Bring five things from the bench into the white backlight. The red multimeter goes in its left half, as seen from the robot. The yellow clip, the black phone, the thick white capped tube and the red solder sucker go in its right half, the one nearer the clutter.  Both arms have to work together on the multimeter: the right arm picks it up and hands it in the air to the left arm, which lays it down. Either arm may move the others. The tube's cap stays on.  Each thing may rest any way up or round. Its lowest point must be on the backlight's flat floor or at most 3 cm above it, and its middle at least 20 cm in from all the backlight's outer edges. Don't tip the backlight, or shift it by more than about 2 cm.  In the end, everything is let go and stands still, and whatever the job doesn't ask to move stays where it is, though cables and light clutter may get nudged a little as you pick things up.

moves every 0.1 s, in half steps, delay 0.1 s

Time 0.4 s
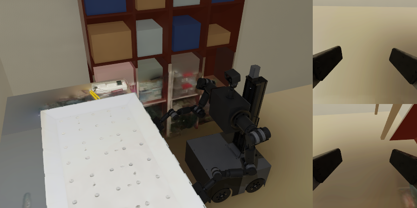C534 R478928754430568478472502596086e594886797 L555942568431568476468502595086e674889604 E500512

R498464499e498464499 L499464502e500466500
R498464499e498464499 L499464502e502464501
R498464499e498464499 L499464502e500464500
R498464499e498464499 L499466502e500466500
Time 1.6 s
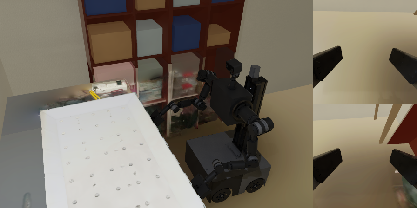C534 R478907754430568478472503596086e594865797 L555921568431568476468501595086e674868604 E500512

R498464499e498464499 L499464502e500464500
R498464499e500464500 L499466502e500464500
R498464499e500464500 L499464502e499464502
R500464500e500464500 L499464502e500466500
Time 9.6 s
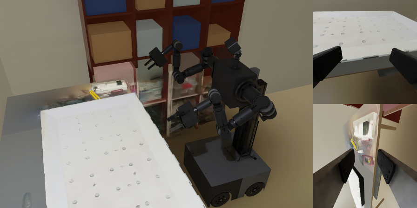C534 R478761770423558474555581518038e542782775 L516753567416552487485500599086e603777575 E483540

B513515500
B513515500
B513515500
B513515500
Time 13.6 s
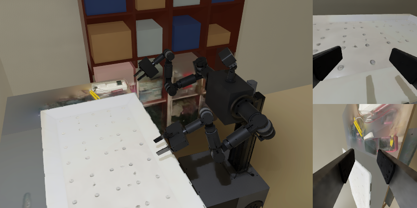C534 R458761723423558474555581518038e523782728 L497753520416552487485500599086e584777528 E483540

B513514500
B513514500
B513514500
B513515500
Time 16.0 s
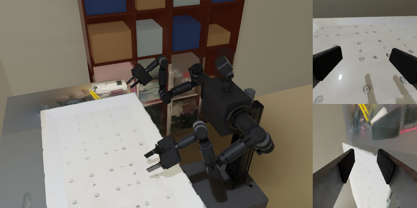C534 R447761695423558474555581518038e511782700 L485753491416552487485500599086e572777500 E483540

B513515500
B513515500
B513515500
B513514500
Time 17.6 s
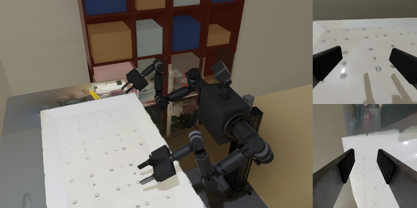C534 R439761676423558474555581518038e504782681 L478753473416552487485500599086e565777482 E483540

hold
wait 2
R500498522504504504500
R499498542508508510500
R503502562512510510500
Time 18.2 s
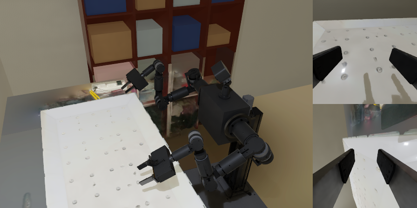C534 R439761678421557477554582518038e504783683 L477753472416552487485500599086e564777481 E483540

R504506578514510506500e513520564
R510518588516510498500e510512576
R516532596520508490500
R522546591520504478500
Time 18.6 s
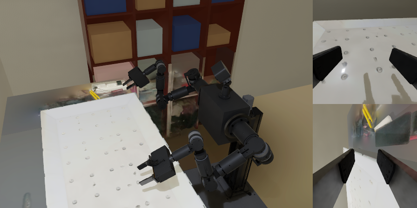C534 R440764696418557489553581524038e506786695 L477753472416552487485500599086e564777481 E483540

R526556583521502468500
R530564579519500462500
R534570573515500458500e514484570
R533566561509502458500e517486566
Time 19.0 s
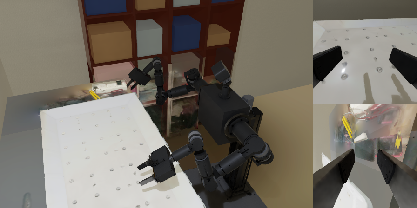C534 R446777714435576500571561535038e507784707 L477753472416552487485500599086e564777481 E483540

R531560551505502460500
R523546535503502470500
R516534522500504480500
R508518510498502490500e508496520
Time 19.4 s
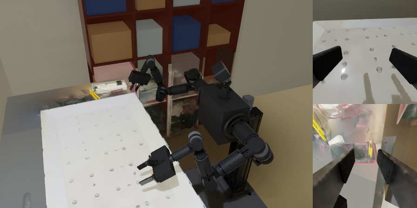C534 R452789723457590504585539535038e509782716 L477753472416552487485500599086e564777481 E483540

Re508496516
hold
hold
hold
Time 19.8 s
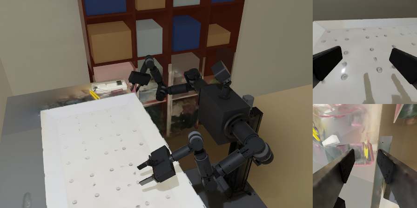C534 R453791724460592503586537534038e510781718 L477753472416552487485500599086e564777481 E483540

R496506500504500494500
R490516502506500486500
R488524504506502484500
R486528504506502482500e498482510
R488528504506500484500e500482512
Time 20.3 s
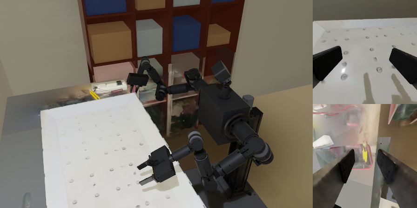C534 R451795725469595508590526535038e509779718 L477753472416552487485500599086e564777481 E483540

R490526506504500488500
R492518502502500492500
R496510500
R498504500500500500462
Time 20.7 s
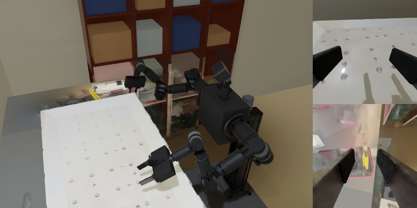C534 R449799726477597510592518535038e508777719 L477753472416552487485500599086e564777481 E483540

R500500500500500500462
R500500500500500500487
R500500500500500500491
R500500500500500500491
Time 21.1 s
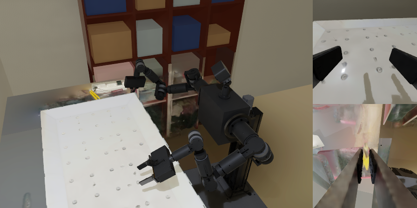C534 R449800726477597510592518535009e508777719 L477753472416552487485500599086e564777481 E483540

R500500500500500500491
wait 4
R500486498500500502491
R498474498500502504491
R490458490500504514491
R484446482497506524491
R477436468493510536491
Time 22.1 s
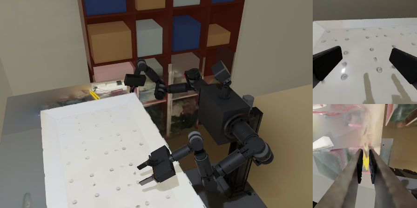C534 R447793724469595511591525534009e508777718 L477753472416552487485500599086e564777481 E483540

R471430455491514546491e504514494
R467430439485516546491e502516486
R465430429481516546491
R468436419477512542491
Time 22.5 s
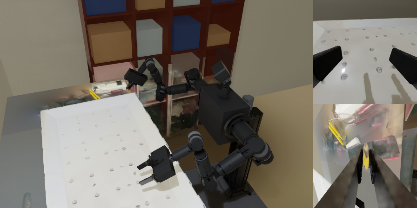C534 R441778713441580508580557519009e507779714 L477753472416552487485500599086e564777481 E483540

R470440411475510536491
R472448401477504530491
R474458395482496524491
R478472392488490516491
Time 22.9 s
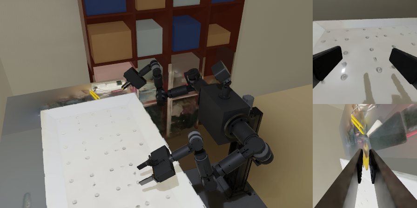C534 R434766693423563499563577502009e506783703 L477753472416552487485500599086e564777481 E483540

R480480388494486512491
R482488386498482510492
R484494386500480508491
R486500386502480506491
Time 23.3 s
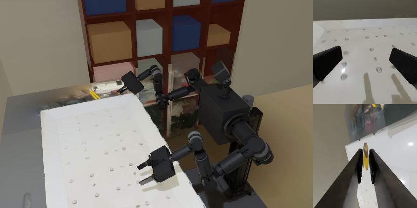C534 R430762669418555487555583506009e505784693 L477753472416552487485500599086e564777481 E483540

R486504386504480504491
R486508386508478502491
R486510388510478500492
R482520394510478498492e501490448
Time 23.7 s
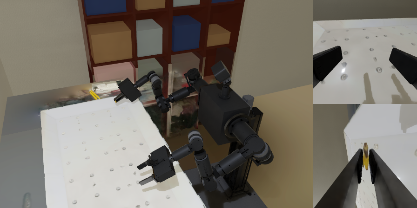C534 R426764644419554477551584518009e505784683 L477753472416552487485500599086e564777481 E483540

R482528398512478496491e503490448
R484536416512482494492
R483540434512484494492
R485538456508490494492
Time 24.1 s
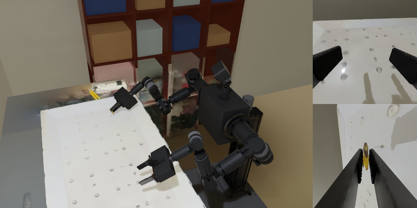C534 R422771624425559470550580533009e505782675 L477753472416552487485500599086e564777481 E483540

R487534474504494494492
R490524488
R496514496
R498506498
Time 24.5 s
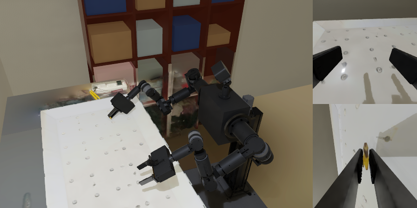C534 R420777619428563469551577537009e505781673 L477753472416552487485500599086e564777481 E483540

hold
hold
hold
R500498500500500500516
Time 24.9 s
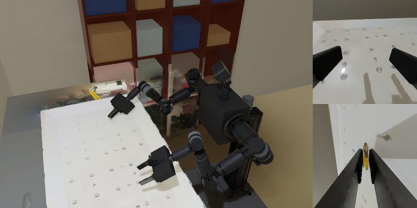C534 R419777619429563469551577537009e505781673 L477753472416552487485500599086e564777481 E483540

R500500500500500500516
hold
hold
hold
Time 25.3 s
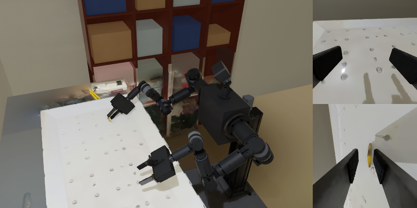C534 R419777619429563469551577537025e505781673 L477753472416552487485500599086e564777481 E483540

hold
hold
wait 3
R506486504
R512474508500500502500
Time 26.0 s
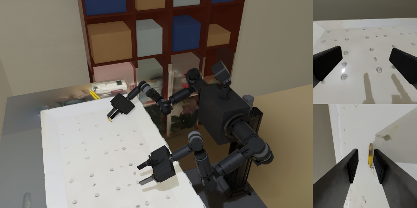C534 R420777619429563469551577538025e505781673 L477753472416552487485500599086e564777481 E483540

R520460524496502506500
R525452539492502508500
R525452561490504508500
R526454581488506508500
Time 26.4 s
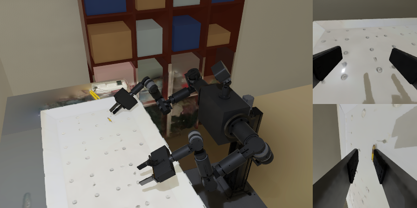C534 R424768625425558467548581534025e505782676 L477753472416552487485500599086e564777481 E483540

R526462595488506508500e509524534
R524474605488506508500e511526538
R520482608488506506507
R518484612490506504507
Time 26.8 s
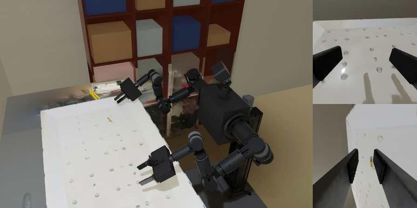C534 R430761646421550465544587524027e506787684 L477753472416552487485500599086e564777481 E483540

R518488612490508504505
R518490612490508504500
R518496612490506504500
R518502612490506506500
